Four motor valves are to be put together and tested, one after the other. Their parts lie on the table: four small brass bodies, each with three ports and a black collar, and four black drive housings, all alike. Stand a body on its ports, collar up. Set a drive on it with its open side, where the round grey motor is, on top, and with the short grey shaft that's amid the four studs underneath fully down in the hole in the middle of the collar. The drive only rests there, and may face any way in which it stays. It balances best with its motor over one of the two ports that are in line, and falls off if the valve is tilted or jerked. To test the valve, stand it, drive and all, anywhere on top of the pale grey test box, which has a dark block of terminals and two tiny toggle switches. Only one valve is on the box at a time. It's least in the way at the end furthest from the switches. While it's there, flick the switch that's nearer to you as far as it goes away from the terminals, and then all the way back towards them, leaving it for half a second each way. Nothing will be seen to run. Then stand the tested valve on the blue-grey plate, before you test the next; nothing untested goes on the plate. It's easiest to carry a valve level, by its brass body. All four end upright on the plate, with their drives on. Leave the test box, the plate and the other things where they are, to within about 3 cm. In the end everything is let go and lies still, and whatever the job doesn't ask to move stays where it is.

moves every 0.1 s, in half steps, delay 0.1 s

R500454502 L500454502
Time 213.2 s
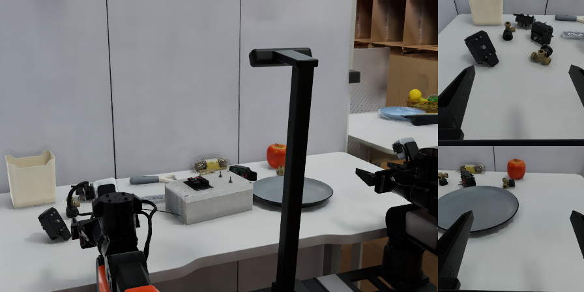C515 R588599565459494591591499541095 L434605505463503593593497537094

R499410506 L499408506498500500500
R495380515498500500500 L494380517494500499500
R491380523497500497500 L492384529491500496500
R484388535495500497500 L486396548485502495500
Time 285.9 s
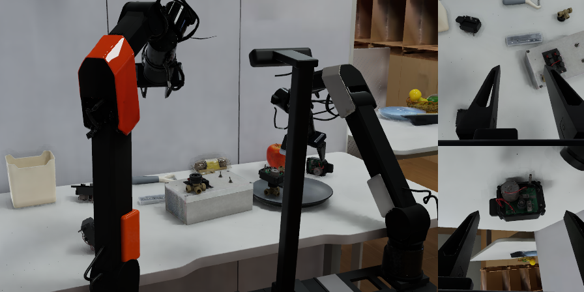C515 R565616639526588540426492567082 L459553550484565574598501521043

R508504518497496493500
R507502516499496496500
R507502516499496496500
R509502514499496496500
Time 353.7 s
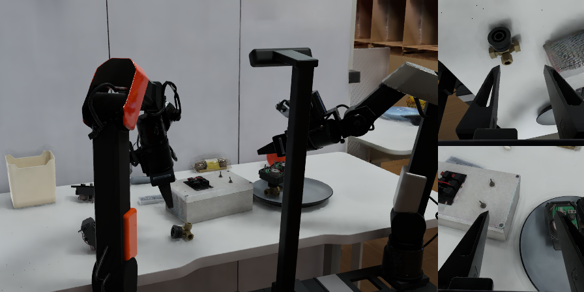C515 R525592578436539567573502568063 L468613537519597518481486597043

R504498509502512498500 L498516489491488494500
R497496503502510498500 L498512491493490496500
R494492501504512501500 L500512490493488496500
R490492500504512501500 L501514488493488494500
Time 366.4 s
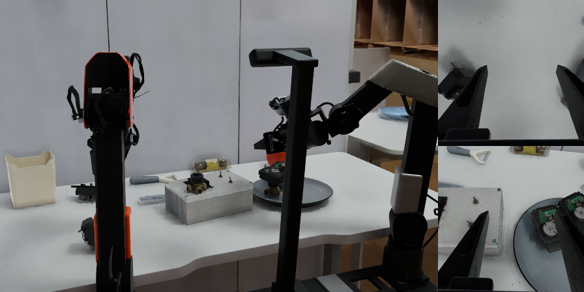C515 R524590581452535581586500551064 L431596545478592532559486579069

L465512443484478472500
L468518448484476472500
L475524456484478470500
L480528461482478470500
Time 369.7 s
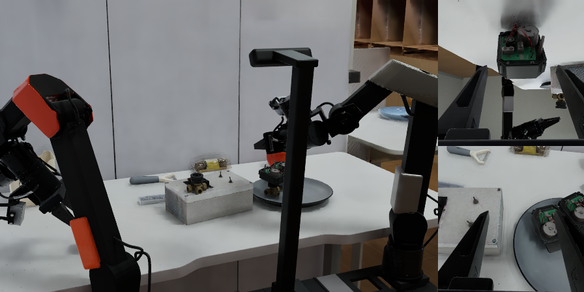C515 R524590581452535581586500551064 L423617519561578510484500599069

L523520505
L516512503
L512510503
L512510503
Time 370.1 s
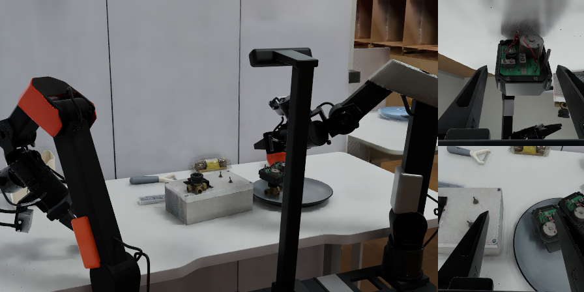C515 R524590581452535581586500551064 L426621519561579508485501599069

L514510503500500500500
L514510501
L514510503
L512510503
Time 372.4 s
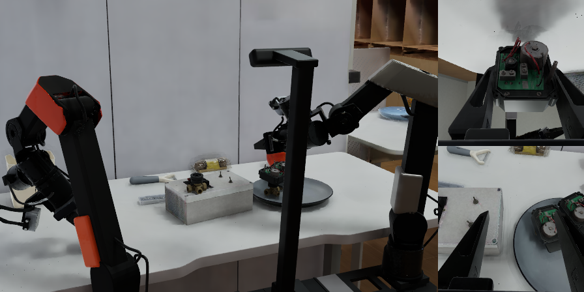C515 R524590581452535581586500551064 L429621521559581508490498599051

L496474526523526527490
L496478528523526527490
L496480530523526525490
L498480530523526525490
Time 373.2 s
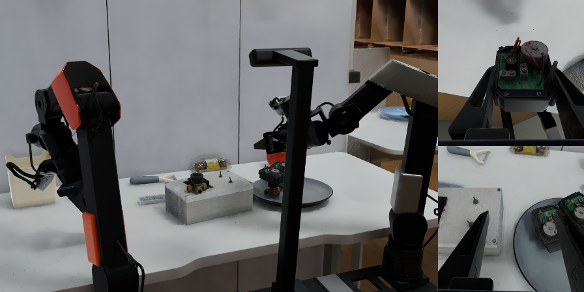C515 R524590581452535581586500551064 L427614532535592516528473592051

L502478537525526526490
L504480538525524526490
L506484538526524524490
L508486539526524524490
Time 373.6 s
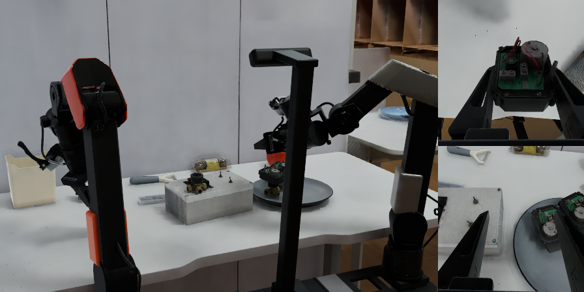C515 R524590581452535581586500551064 L427611540523594527548465580051

L508488539526524524490
L512488541526524524490
L513490542526524524490
L515492542526524524490
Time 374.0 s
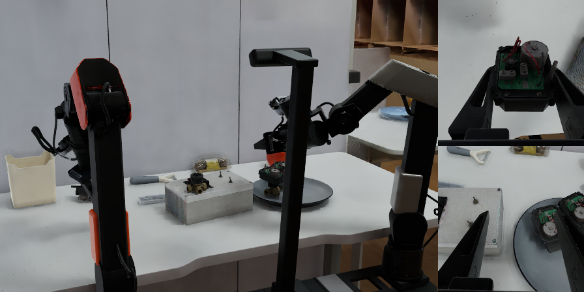C515 R524590581452535581586500551064 L429610548514591539566462565051

L518492539526522524490
L520490539528522522490
L525488538528522522490
L525488538528522522490
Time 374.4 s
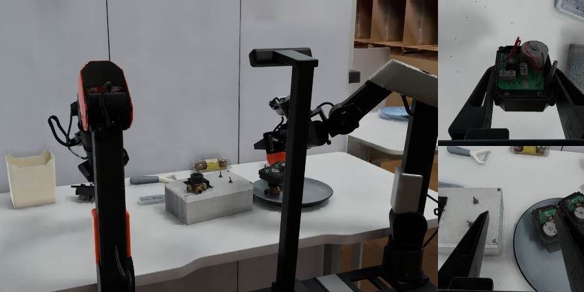C515 R524590581452535581586500551064 L432609556507585553580464547051

L529488535530522521490
L530488533530520521490
L533488526530520521490
L536486524530520521490
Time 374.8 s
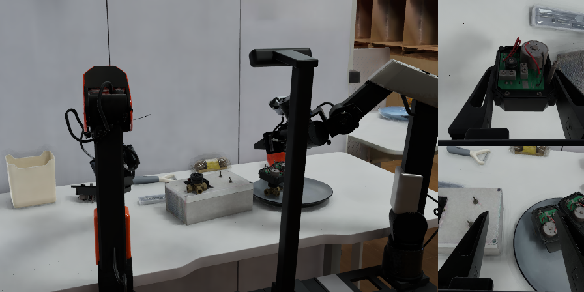C515 R524590581452535581586500551064 L437608563504574567591469528051

L539484519533518519490
L540482515533518519490
L541480507533518519490
L542480503533516517490
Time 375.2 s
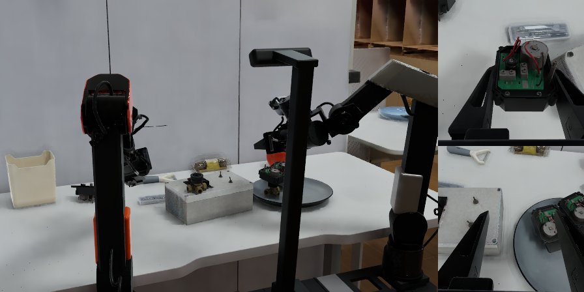C515 R524590581452535581586500551064 L444606567505559580597478510051

L544476495535516516490
L546474487535516516490
L542474478533514515490
L536474475530512513490
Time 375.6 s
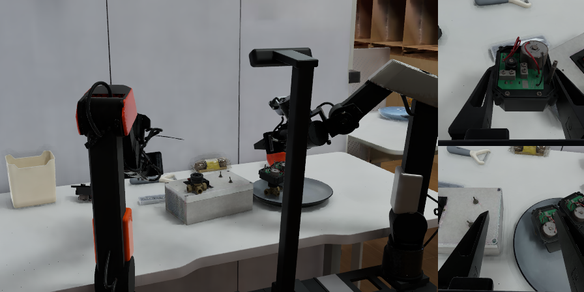C515 R524590581452535581586500551064 L452602566508540591599489496051

L527478479525510507490
L518480481519506506490
L514482483515504505490
L512482484514504503490
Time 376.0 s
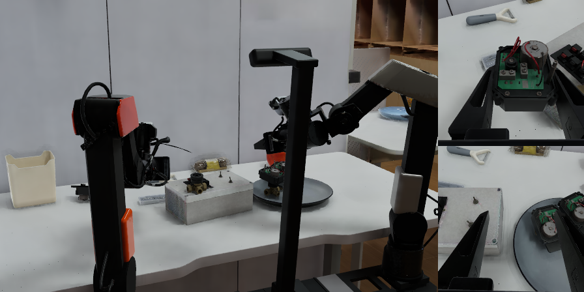C515 R524590581452535581586500551064 L457599562512529595599495489051

L509482488514504503490
L508484490512502503490
L508486490512502503490
L508486490512502503490
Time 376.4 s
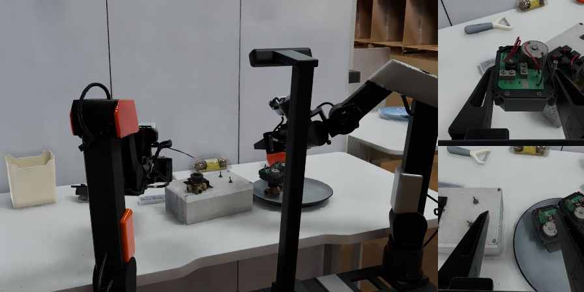C515 R524590581452535581586500551064 L459597560514522596599498486051

L506488491508502502490
L503494497
L500492500
L500492500
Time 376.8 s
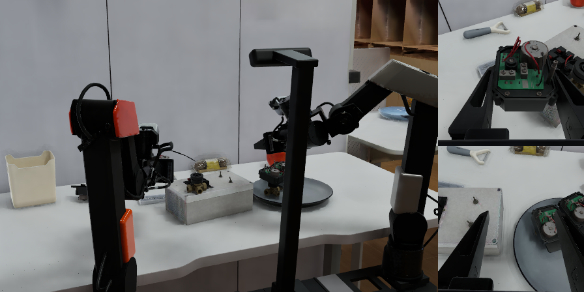C515 R524590581452535581586500551064 L460596558515519597599500485051

L498492500
L500492500
L500494502
L500496502
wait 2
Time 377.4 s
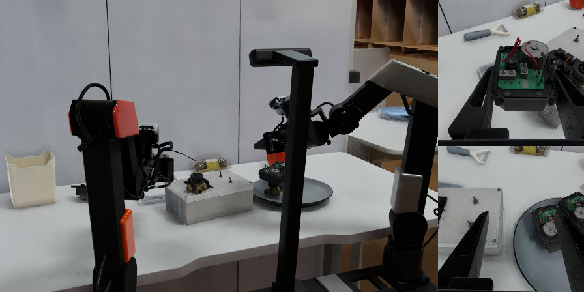C515 R524590581452535581586500551064 L460595558515518597599500484051

hold
L524498511
L551496521
L577498523500504502490
L578504517
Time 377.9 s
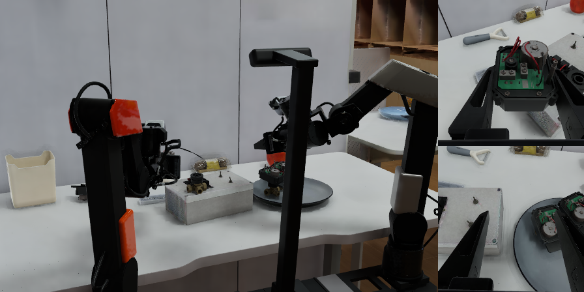C515 R524590581452535581586500551064 L465594560513516598599501487051

L571506513
L549508509
L540508505
L534508501500502500490
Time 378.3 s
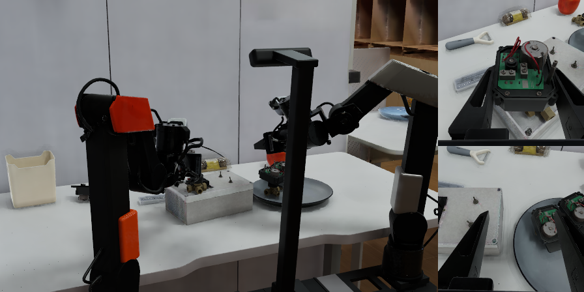C515 R524590581452535581586500551064 L476594563514517598599502485051

L533504501
L527506500
L522506501
L520506500
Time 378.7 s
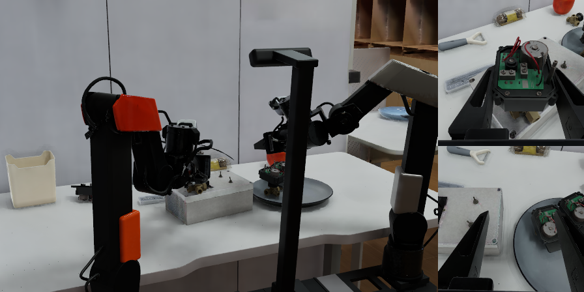C515 R524590581452535581586500551064 L480595563515516598599502485051

L518506500
L516508499
L516508499
L510506500
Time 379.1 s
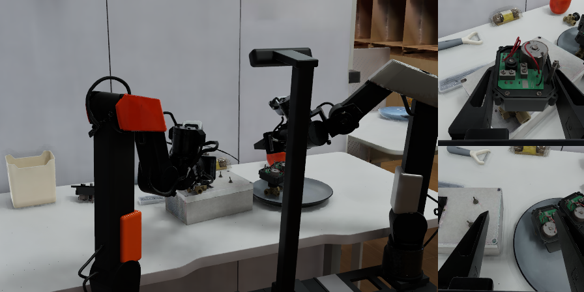C515 R524590581452535581586500551064 L484595563515516598599502484051

L506504499
hold
hold
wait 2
L502500500
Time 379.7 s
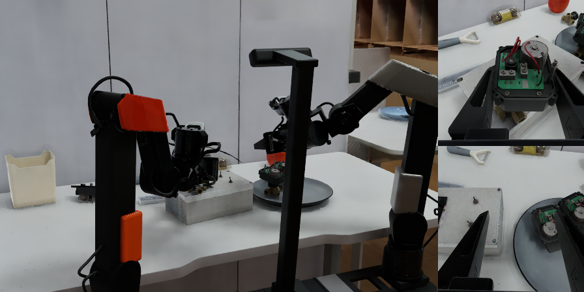C515 R524590581452535581586500551064 L485596563515517597599502484051

L502498502
L502502502
L502506500502500500490
L500510500
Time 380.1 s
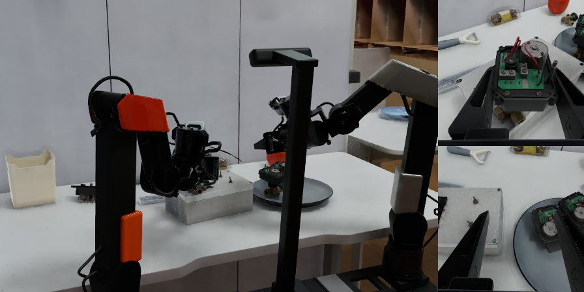C515 R524590581452535581586500551064 L485595563515515598599501484051

L496516499
L496516499
L498514502
L498512502
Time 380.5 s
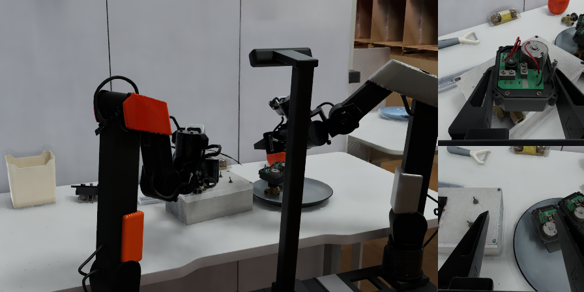C515 R524590581452535581586500551064 L485597563515515598599501484051

L498512500
L498512500
L498512500
L498510500
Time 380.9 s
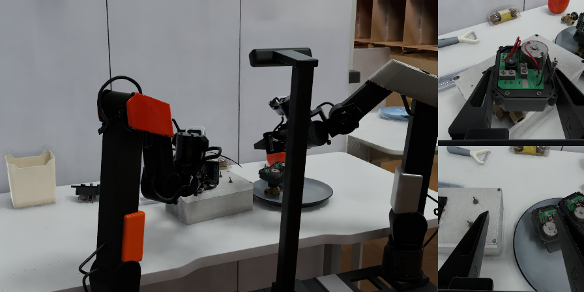C515 R524590581452535581586500551064 L485598563515515598599501484051

L498506500
L498504500
L498504500
L496504499
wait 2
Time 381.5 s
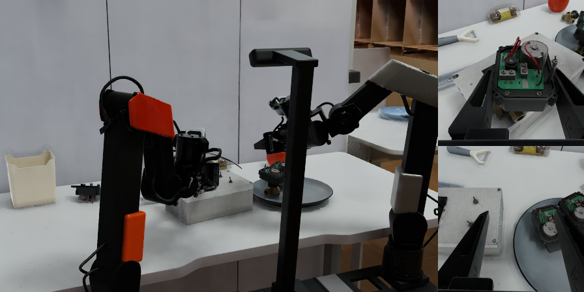C515 R524590581452535581586500551064 L485599563515515598599502484051

hold
hold
L500500500500500500508
hold
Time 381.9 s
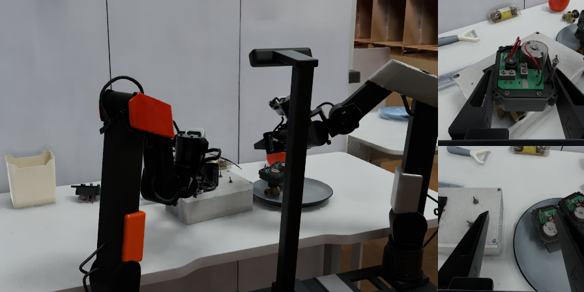C515 R524590581452535581586500551064 L485599563515515598599502484051

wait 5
L500502500
hold
L500502500500500500518
L500502500500500500518
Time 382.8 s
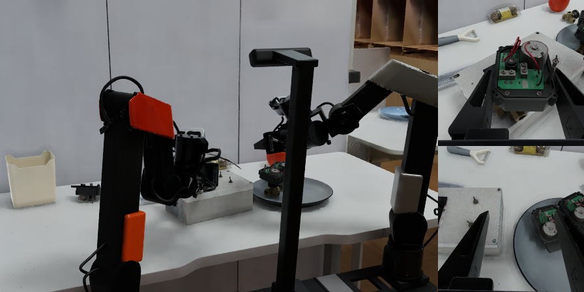C515 R524590581452535581586500551064 L485599563515515598599502484051

L500504500498500502511
L500504500
hold
hold
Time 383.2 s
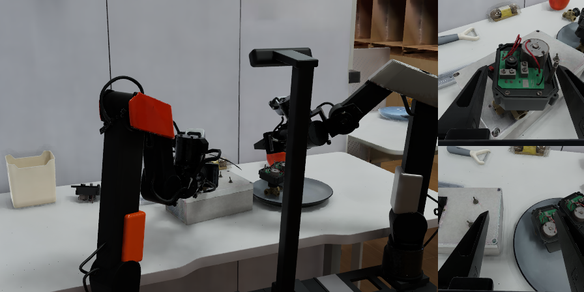C515 R524590581452535581586500551064 L485600563515516598599502484068

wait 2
L497494475
L493490447
L493470439500500498500
L495450446501502494500
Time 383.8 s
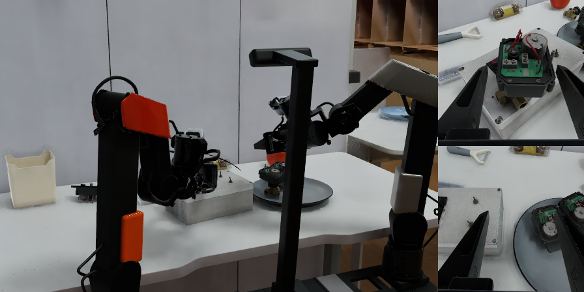C515 R524590581452535581586500551064 L484599558514517598599503485068

L492426480501500486500
L488412508498496479500
L489434514501496484500
L476452527499492477500
